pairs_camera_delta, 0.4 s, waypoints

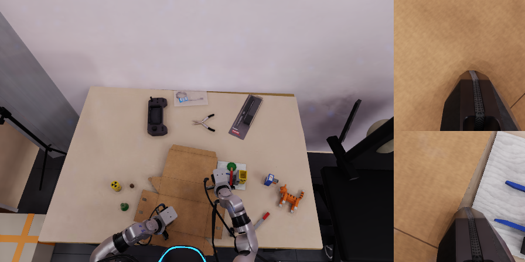R 85 222 1091, -18 -22 96, 97 -19 14, 0. L -106 375 1030, 46 12 88, 55 73 -40, 0. Camera 1098, 2 -48 -87

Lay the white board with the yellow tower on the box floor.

R: position x=-32 y=-29 z=+15 rotation rx=+3.2 ry=-1.7 rz=-2.6 | L: position x=-1 y=+3 z=+1 rotation rx=-0.7 ry=-0.3 rz=+0.4
